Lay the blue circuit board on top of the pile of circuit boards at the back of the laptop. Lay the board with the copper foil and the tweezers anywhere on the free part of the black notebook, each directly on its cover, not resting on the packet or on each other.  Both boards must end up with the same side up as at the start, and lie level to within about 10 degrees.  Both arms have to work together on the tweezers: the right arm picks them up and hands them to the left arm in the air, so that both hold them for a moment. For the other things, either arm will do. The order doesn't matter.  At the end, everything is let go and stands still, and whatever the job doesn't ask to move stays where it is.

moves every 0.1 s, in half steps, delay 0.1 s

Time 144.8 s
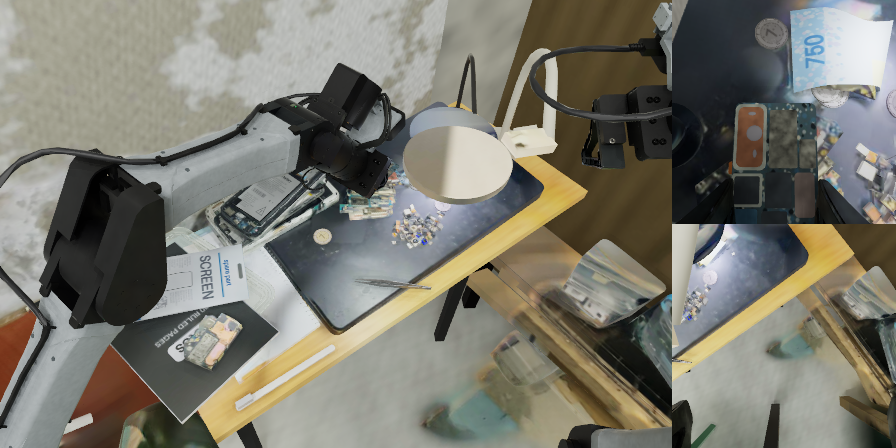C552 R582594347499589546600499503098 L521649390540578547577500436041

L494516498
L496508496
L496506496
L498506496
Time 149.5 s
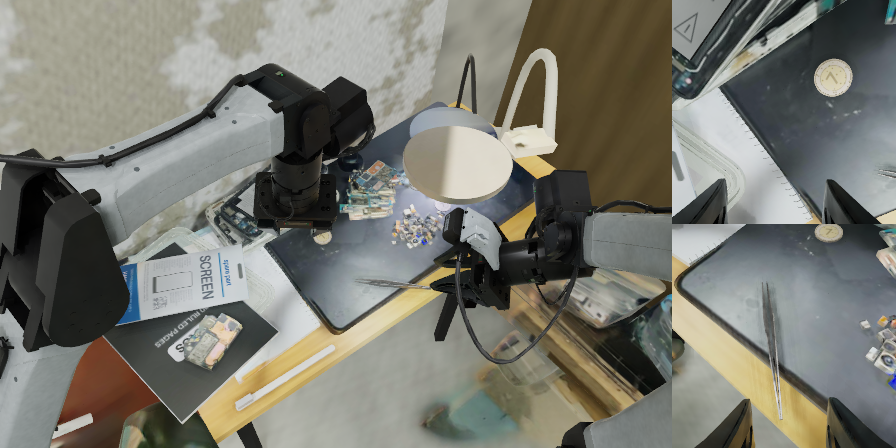C552 R539653347423560522522493597038 L489641356488598514599510510046

R489500489496496508500 L479452447495446480494
R492500494496498506500 L477454447495446478495
R496500496 L477456445493446478494
L477456449493448478500
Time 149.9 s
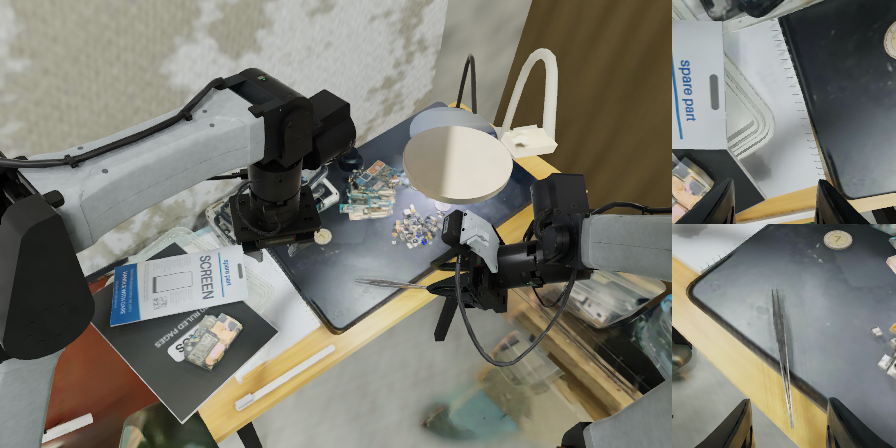C552 R538653345421558520521495598038 L482640344488599501593511536038

L486458469499460480500
L491462475501464480500
L493464478501468482500
L493466480501470482500
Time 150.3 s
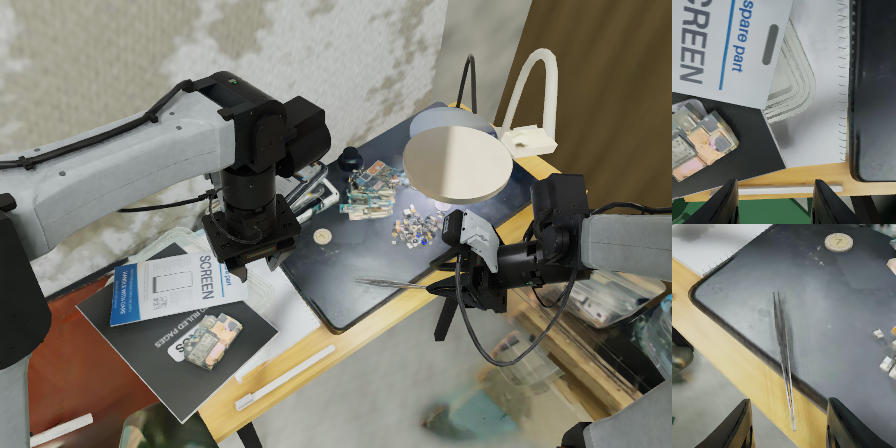C552 R538653345421558520521496598038 L478640338491599494586511549037

L497464486503474482500
L502464494507480482500
L504466496509482484493
L504466496509484484493
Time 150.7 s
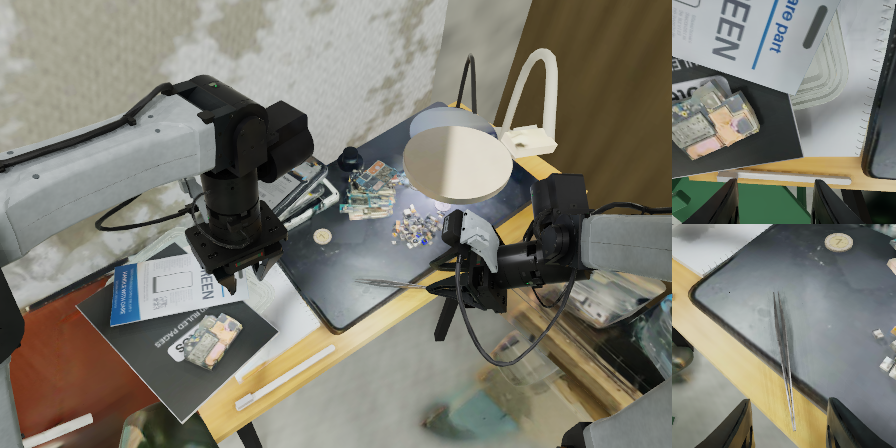C552 R538653345421558520521496598038 L475639334493599489581512557032

L504466498507482484500
L504466500509482484500
L504468498509484484500
L508468502509488484500
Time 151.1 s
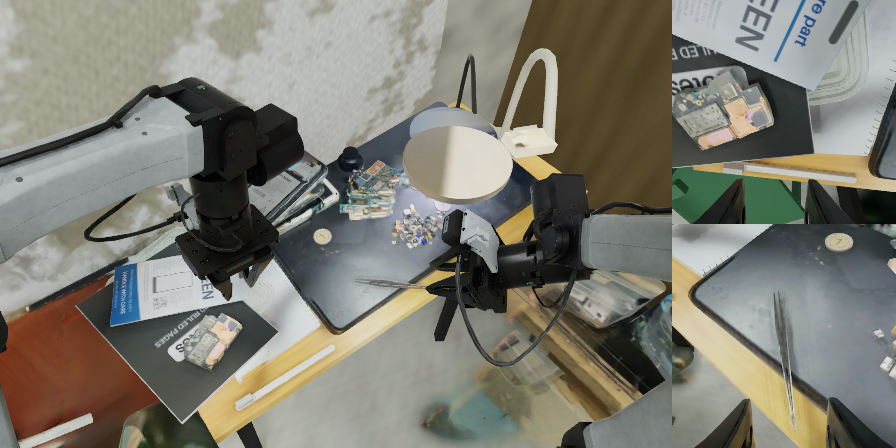C552 R538653345421558520521496598038 L473639332495599487578512562031

L512468509511490485500
L513470511513492487500
L513470511513494487500
L513468513513496487500
